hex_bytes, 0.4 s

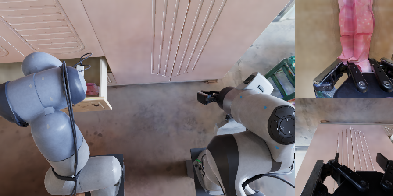R 234 639 232, -4 86 50, -100 0 -8, 88. L -444 1082 406, 0 100 0, 8 0 -100, 30. Camera 1445, -1 95 31, 100 1 0

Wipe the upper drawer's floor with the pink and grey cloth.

8008008008008008000108027FF7FF800800800FEB
